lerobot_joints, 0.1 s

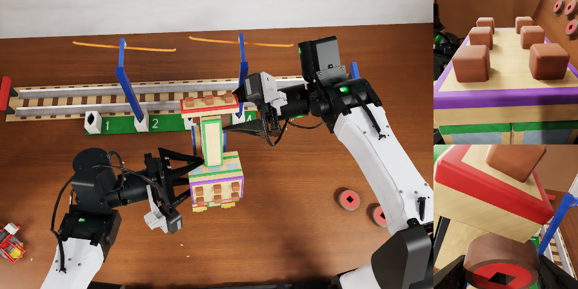R joints 13 96 85 -44 -72 -63, 326 -9 305, -4 97 -25, 99 8 15, 51. L joints -9 60 29 14 67 85, 232 53 252, 22 -97 -11, -36 2 -93, 64. Camera 29 22 899, 37 -1 -93, -4 -100 0
{"right_j1.pos": 13.3, "right_j2.pos": 95.6, "right_j3.pos": 84.6, "right_j4.pos": -44.5, "right_j5.pos": -71.7, "right_j6.pos": -63.2, "right_grip.pos": 54, "left_j1.pos": -9.0, "left_j2.pos": 59.6, "left_j3.pos": 29.2, "left_j4.pos": 13.8, "left_j5.pos": 66.9, "left_j6.pos": 85.5, "left_grip.pos": 68}

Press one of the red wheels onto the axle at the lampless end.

{"right_j1.pos": 12.0, "right_j2.pos": 96.1, "right_j3.pos": 85.4, "right_j4.pos": -45.9, "right_j5.pos": -70.7, "right_j6.pos": -64.5, "right_grip.pos": 10, "left_j1.pos": -7.8, "left_j2.pos": 59.4, "left_j3.pos": 29.0, "left_j4.pos": 14.4, "left_j5.pos": 63.9, "left_j6.pos": 84.9, "left_grip.pos": 25}
